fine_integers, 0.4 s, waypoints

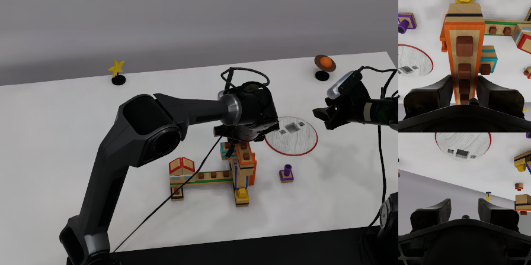R 354 -250 185, 69 49 -54, -61 79 -7, 43. L 290 -33 178, 49 2 -87, -2 100 1, 31. Camera -489 151 1047, 68 -7 -73, -11 -99 0
35441,-25036,18450,-7311,20274,3128,4347,29036,-3338,17781,-261,26251,218,3118

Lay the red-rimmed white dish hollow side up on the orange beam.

35439,-25014,18441,-7254,20274,3115,4374,29004,-3292,17256,-185,26215,219,0
